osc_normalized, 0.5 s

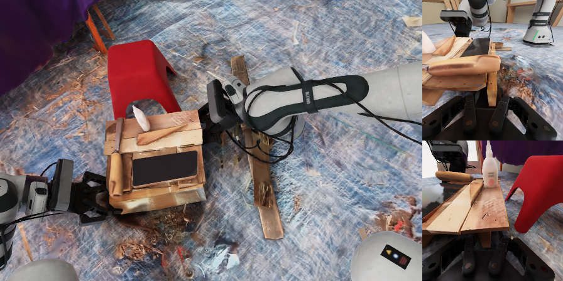R 518 82 52, -1 83 -56, 100 1 1, 55. L 331 290 62, 3 -82 -57, -100 -4 0, 56. Camera 13 9 856, 51 2 -86, -9 -99 -8

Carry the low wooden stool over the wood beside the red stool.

[0.002, -0.295, 0.181, 0.002, 0.006, 0.003, -0.22, -0.001, 0.288, 0.182, 0.000, 0.000, 0.000, -0.23]
